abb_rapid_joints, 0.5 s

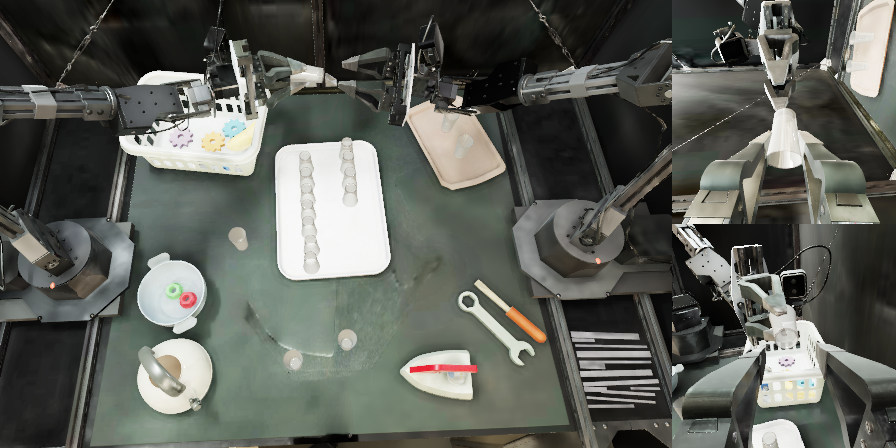R joints -42 3 42 142 58 -153, 242 -48 258, 19 98 10, 98 -19 -3, 45. L joints 38 0 39 -145 42 68, 246 30 256, 31 -95 -5, 2 6 -100, 32. Camera -295 -3 842, 41 -2 -91, -5 -100 0
T_ROB_R: MoveAbsJ [-42.3,2.6,42.1,141.7,57.9,-153.3], vmax, fine, tool0;
T_ROB_R: g_MoveTo 45.2;
T_ROB_L: MoveAbsJ [38.2,0.3,38.6,-145.4,41.6,67.6], vmax, fine, tool0;
T_ROB_L: g_MoveTo 32.4;

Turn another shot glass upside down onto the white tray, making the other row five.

T_ROB_R: MoveAbsJ [-40.3,8.3,38.2,143.9,62.1,-156.9], vmax, fine, tool0;
T_ROB_R: g_MoveTo 46.0;
T_ROB_L: MoveAbsJ [36.1,2.8,37.8,-151.3,44.0,70.7], vmax, fine, tool0;
T_ROB_L: g_MoveTo 27.0;
